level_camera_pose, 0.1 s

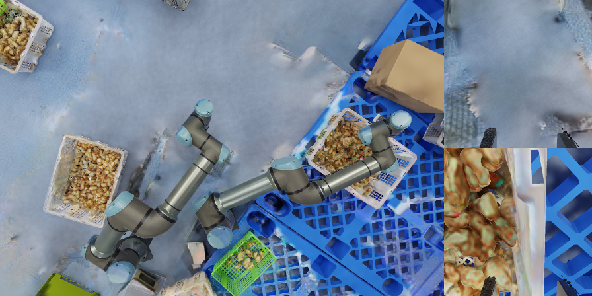R 849 1406 -120, 36 89 -27, 61 -1 79, 48. L -105 1404 -135, -17 87 -47, -81 15 57, 48. Camera 1749, 1 99 -13, 100 -1 0
R712852220536589473561499579048 L474851216483587453419515557048

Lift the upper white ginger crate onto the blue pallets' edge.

R708841217536589474561498579049
